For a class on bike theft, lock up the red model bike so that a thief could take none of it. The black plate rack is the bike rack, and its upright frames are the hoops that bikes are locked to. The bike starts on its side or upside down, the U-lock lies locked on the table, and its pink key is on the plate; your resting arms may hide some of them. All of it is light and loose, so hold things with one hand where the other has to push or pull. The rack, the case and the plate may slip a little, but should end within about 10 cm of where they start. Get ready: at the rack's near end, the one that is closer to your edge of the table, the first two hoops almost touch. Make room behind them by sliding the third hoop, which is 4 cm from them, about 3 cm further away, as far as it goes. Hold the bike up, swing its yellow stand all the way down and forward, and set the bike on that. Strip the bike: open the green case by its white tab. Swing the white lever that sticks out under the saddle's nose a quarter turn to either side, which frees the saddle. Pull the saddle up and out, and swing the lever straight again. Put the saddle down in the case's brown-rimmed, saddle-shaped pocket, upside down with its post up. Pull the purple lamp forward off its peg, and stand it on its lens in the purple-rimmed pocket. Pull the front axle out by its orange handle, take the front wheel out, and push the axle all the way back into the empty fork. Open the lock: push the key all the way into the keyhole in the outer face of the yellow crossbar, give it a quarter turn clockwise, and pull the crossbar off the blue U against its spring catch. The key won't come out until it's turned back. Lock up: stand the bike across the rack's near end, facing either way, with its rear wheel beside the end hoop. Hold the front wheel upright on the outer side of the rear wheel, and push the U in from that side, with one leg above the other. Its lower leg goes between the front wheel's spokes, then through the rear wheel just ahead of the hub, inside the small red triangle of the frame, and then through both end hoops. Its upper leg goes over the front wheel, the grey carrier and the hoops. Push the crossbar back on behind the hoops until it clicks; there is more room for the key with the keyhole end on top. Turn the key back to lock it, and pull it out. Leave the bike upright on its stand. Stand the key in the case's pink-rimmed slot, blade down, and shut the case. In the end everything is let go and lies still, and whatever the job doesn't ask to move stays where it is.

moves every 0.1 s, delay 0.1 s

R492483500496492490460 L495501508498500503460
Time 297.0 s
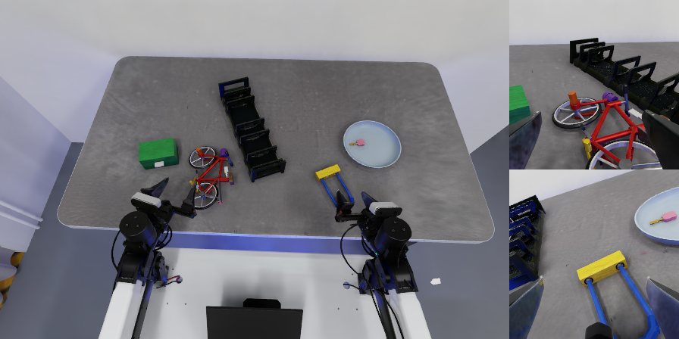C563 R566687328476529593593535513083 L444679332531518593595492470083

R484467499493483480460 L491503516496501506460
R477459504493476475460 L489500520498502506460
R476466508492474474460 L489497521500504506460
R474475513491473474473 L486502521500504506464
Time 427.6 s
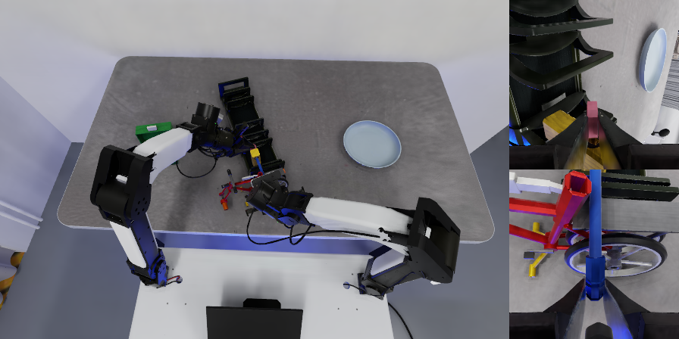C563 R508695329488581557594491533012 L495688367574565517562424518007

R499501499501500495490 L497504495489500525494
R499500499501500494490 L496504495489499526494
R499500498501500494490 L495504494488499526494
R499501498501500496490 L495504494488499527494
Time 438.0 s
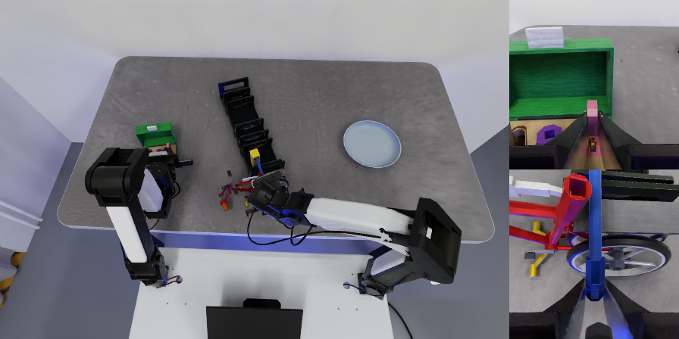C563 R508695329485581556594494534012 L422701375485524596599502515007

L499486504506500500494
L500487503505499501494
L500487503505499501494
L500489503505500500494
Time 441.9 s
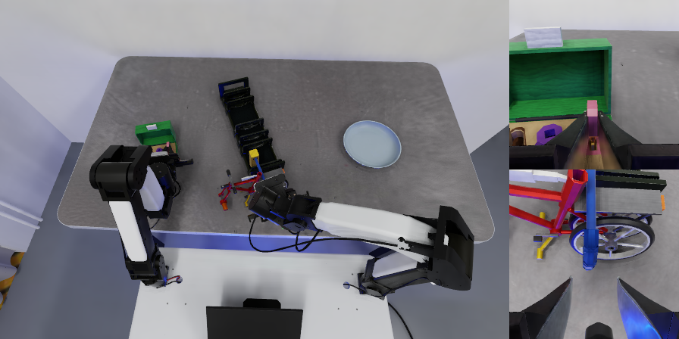C563 R510688323486583555594493534034 L422701376485521597599501515007

R500498502 L500506498497500500494
R500498502 L500506498497500500494
R500498501 L500506498497500500494
L500506498
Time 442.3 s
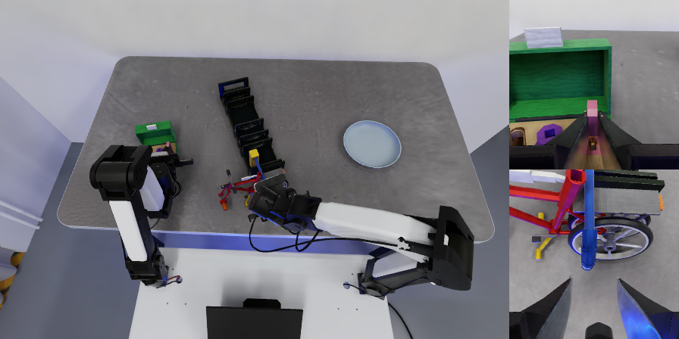C563 R510688323487582555594493533034 L422701376485521597599501515007

L500506498
L500506498
L500506498
L500506498
L500506498
L500506498497500500514
L500506498497500500512
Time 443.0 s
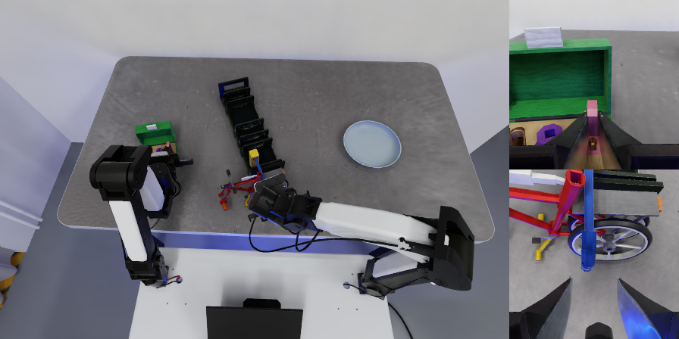C563 R510688323487582556594493533034 L422703376485523596599502515010

L500503499499500500507
L501490503505501500500
L502487495504501500500
L504483487503501500500
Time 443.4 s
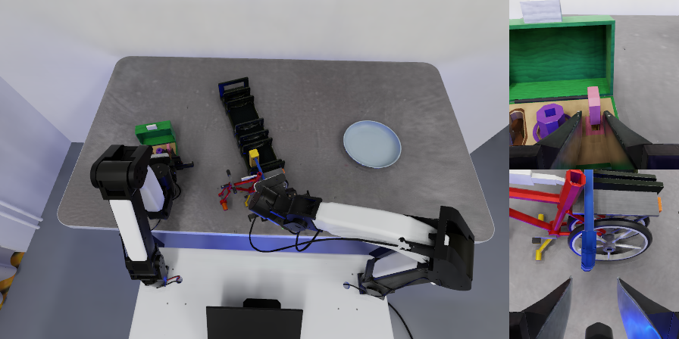C563 R510688323487582556594493533034 L422706374485528595599502515018

L504478484504500500500
L504474485505500500500
L502470488505499500500
L501467490504499500500
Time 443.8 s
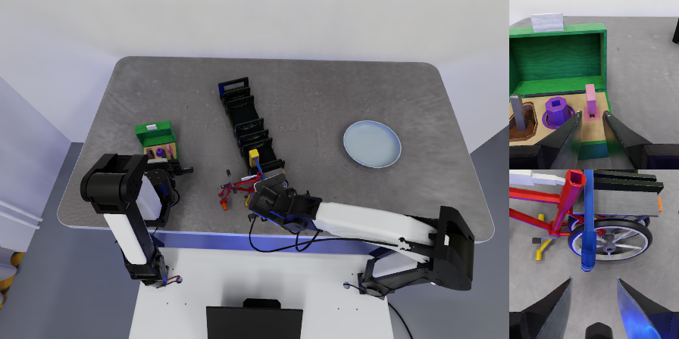C563 R510688323487582556594493533034 L424701367486528595599502514018

L500477495503499500500
L499489499
L499493502503499500500
L499489503505499500500
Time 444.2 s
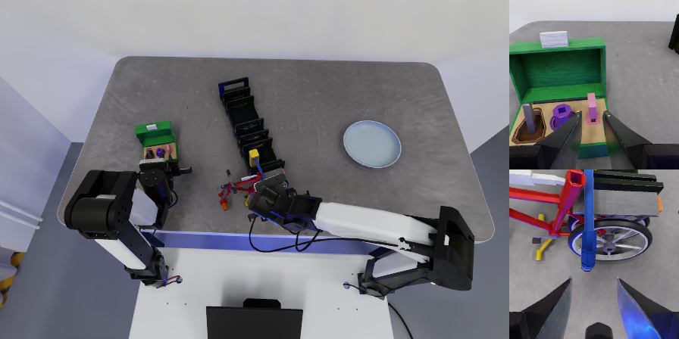C563 R510688323487582556594493533034 L424696365486529595599503514018

L499488504505499500500
L500487504506499500500
L500490503504500500500
L499493502
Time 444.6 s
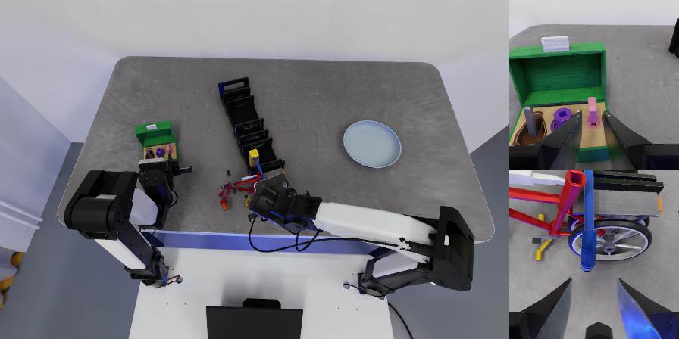C563 R510688323487582556594493533034 L424695365485527595599502515018

L499497501
hold
hold
hold
hold
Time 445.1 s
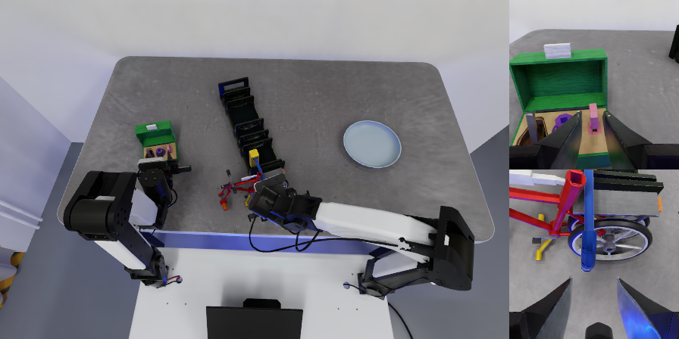C563 R510688323487582556594493533034 L424693365485525596599502515018

hold
R503488492500500500540 L498494505496499499500
R506477484500500500540 L495487510491499498500
R516473484499500500533 L493488512485499497500
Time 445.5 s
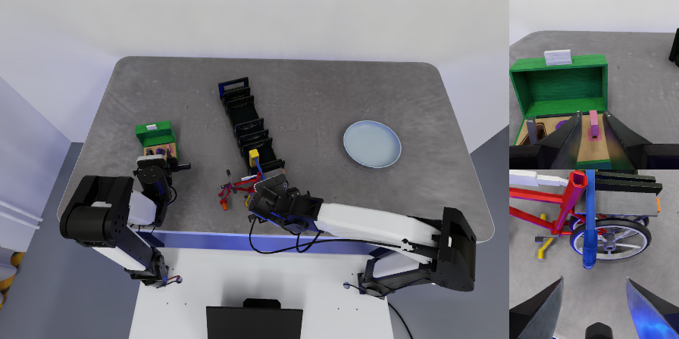C563 R510685321486582556594493534058 L423690367485526595599502515018

R526478488499501499514 L492495510480499496500
R533482493499501498505 L491498512476499495500
R536485497 L490497514474499494500
R538488498 L489498515472499494500
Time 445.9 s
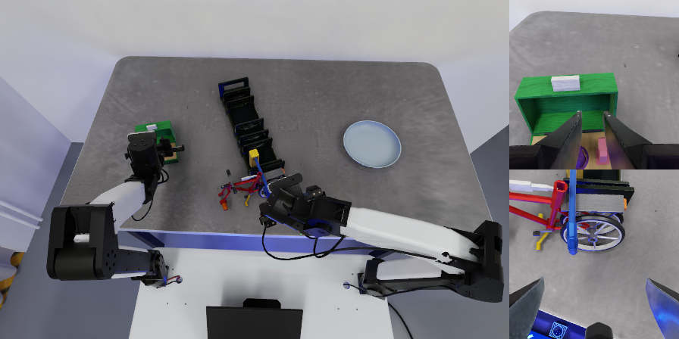C563 R519675317485581557594495533082 L419684374485547587599501517018

R536489497498499497500 L488499516470499494500
R522495497498499498500 L488502516469499493500
R509501497 L488503516468499493500
R502504497 L488507515468499493500
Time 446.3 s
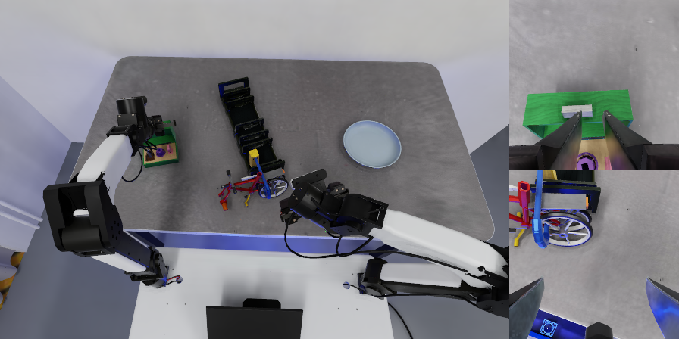C563 R529670317486581557594494532082 L414680384488575565598500518018

R502503498 L489510513469499494500
R501503498 L492522506474499495500
R501502498 L495532500479500496500
L501521486488500497500
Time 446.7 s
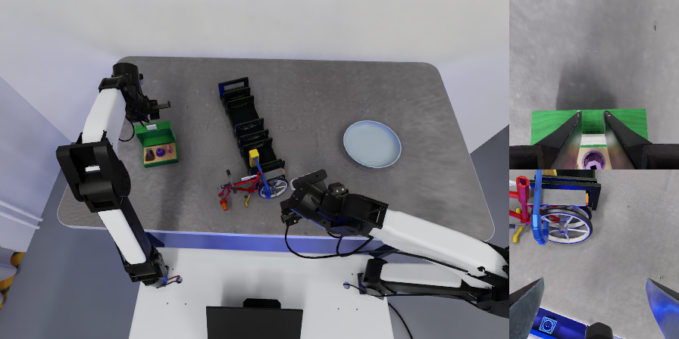C563 R529670317486582556594494533082 L410685391492593537598500520018

L505506474495500499500
L507498470
L507501470501500500500
L507507471506500502500
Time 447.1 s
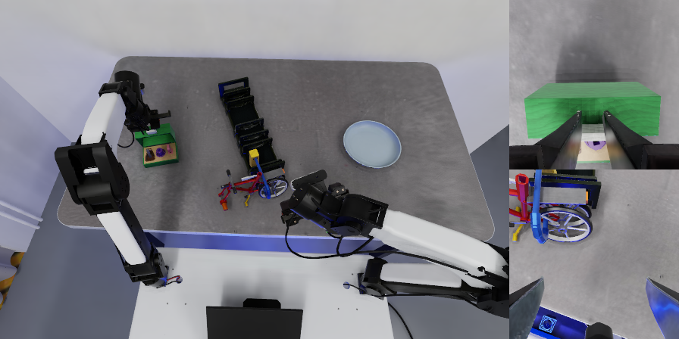C563 R530671317486582556594494533082 L411688382494595530598500520018

L507510473510500503500
L506511478516500504500
L505512481520500505500
L504514484521500505500
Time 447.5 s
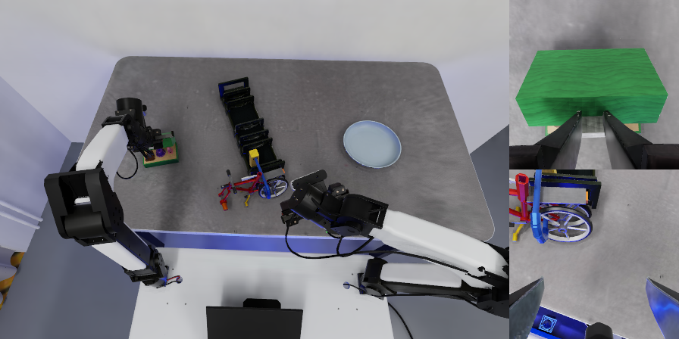C563 R530671317486582556594494533082 L414692370492590543598500519018

L503515487522500505500
L502516491521499505500
L501516495520499505500
L500513499517499504500
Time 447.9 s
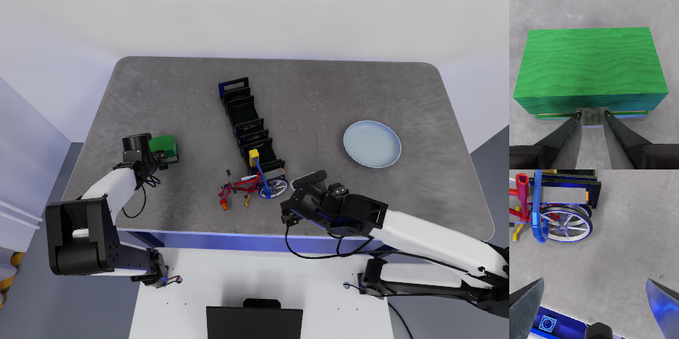C563 R530671317486582556594494533082 L416701362488576564598500519018

L499510501515500503500
L499503503510500502500
L500502500503500501500
L500503498
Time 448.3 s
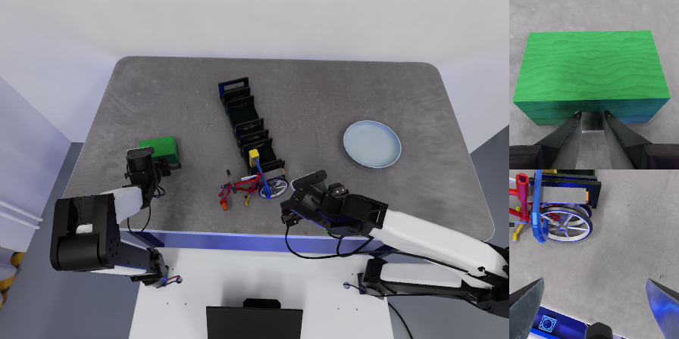C563 R530671317486582556594494533082 L415704362486564576598499519018

L500503498
L500503498
L500503498
L500503498
L500503498
L500503498
L500503498
L500502498
L500502498
L500503498
L502490492499499500540
L503476485499499500540
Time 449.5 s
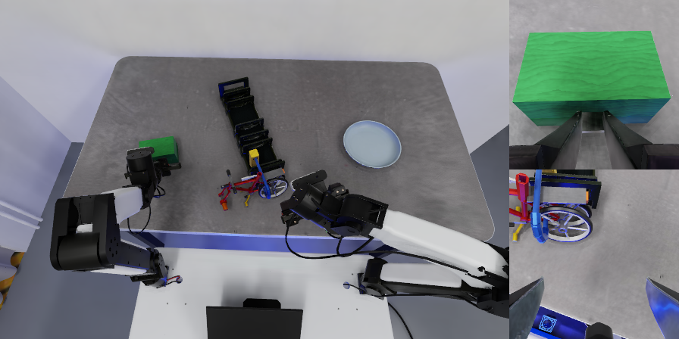C563 R530671317486582556594494533082 L416703362486565575598499519025

L503459481501500501540
L504448481502500500531
L505444480502500500518
L506445478501500500506
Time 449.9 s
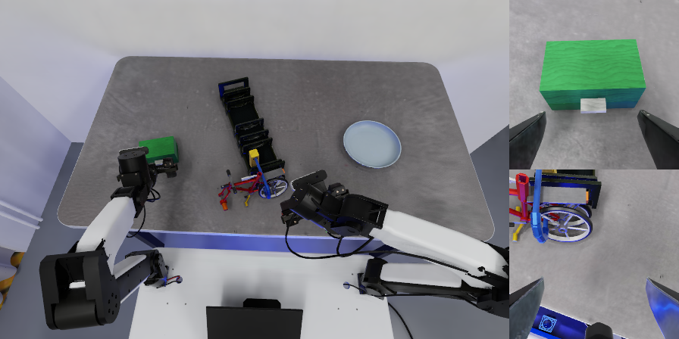C563 R530671317486582556594494533082 L417689353485565574598500519078

L503466487
L501485497
L500493502
L499489505504499500500
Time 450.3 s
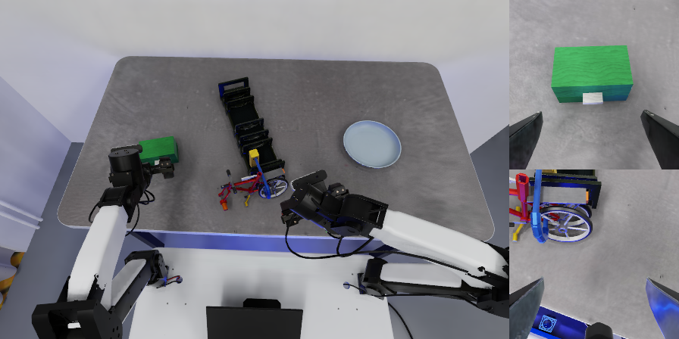C563 R530671317486582556594494533082 L418681347486567572598501519081

L499489505505499500500
L499488506505500501500
L499489506505500501500
L500493504
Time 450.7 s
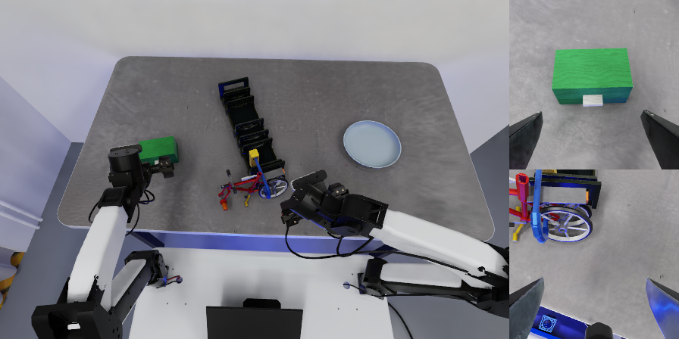C563 R530671317486582556594494533082 L418679348485566574598500520081

L500496502
L500498501
hold
hold
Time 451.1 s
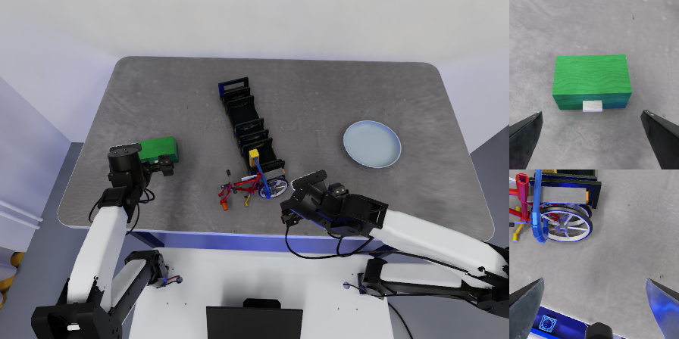C563 R530671317486582556594494533082 L418678349485564575598500520081

hold
hold
hold
hold
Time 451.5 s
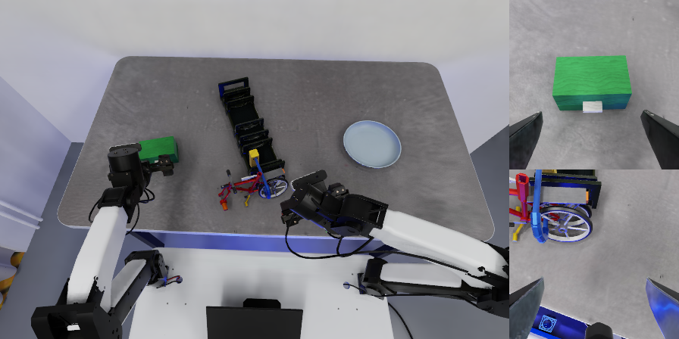C563 R530671317486582556594494533082 L418678349485564575598500520081

hold
hold
hold
hold
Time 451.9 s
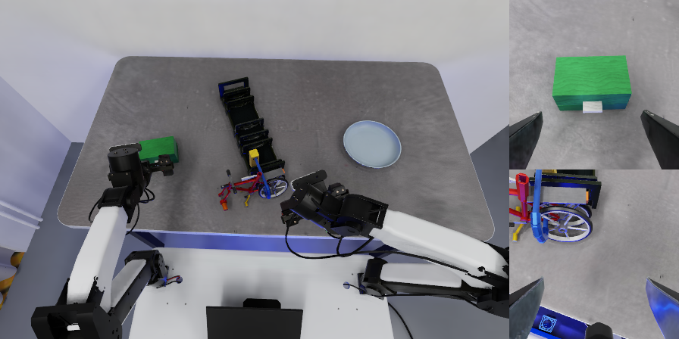C563 R530671317486582556594494533082 L418678349485564575598500519081

hold
hold
hold
hold
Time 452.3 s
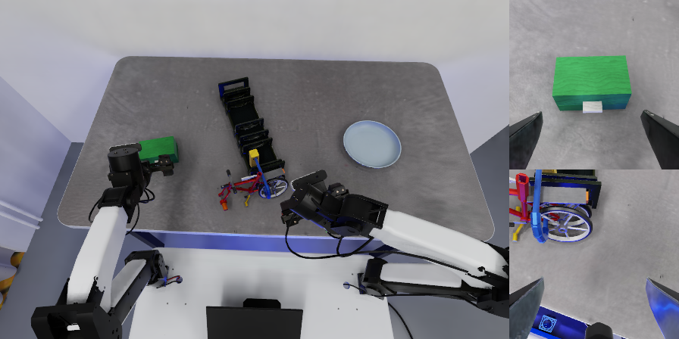C563 R530671317486582556594494533082 L418678349485564575598500519081

done
